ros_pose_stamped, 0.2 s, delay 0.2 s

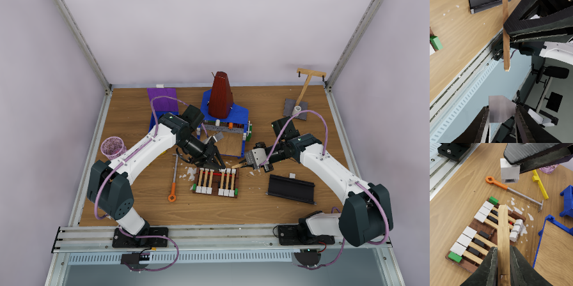R 211 -74 191, -8 85 -52, 90 29 33, 9. L 189 10 221, -39 -74 -55, -16 -53 83, 20. Camera -146 26 968, 50 0 -87, -1 -100 -1
right_pose: {position: {x: 0.2106, y: -0.0744, z: 0.1910}, orientation: {x: -0.449, y: -0.749, z: -0.394, w: 0.287}}
right_gripper: {position: 0.0093}
left_pose: {position: {x: 0.1885, y: 0.0097, z: 0.2207}, orientation: {x: 0.864, y: -0.167, z: -0.136, w: 0.455}}
left_gripper: {position: 0.0197}

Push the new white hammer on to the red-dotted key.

right_gripper: {position: 0.0000}
left_pose: {position: {x: 0.1873, y: -0.0013, z: 0.2200}, orientation: {x: 0.851, y: -0.170, z: -0.158, w: 0.470}}
left_gripper: {position: 0.0000}
